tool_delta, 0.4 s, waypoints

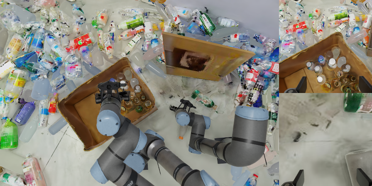R 285 1458 98, 12 96 23, 88 0 -47, 88. L -116 934 151, -5 87 49, 100 2 7, 88. Camera 1550, 0 99 15, 100 0 0

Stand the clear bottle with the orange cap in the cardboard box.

R486524496500488493500
